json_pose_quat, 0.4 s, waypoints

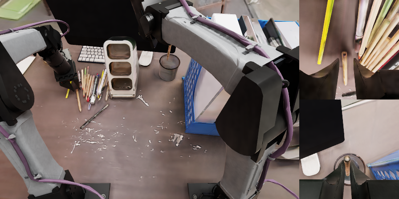R 503 -82 212, 75 -47 -47, -51 -86 5, 7. L 406 326 25, 9 3 -100, 38 -93 1, 24. Camera 55 -1 557, 48 0 -88, 0 -100 0
{"right": {"position": [0.503, -0.082, 0.212], "rotation": [0.156, 0.828, -0.216, 0.493], "gripper": 0.007}, "left": {"position": [0.406, 0.326, 0.025], "rotation": [0.005, -0.980, -0.191, -0.049], "gripper": 0.024}}

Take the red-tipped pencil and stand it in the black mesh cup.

{"right": {"position": [0.501, -0.087, 0.141], "rotation": [0.169, 0.842, -0.193, 0.475], "gripper": 0.000}, "left": {"position": [0.393, 0.325, 0.009], "rotation": [0.005, -0.981, -0.190, -0.027]}}
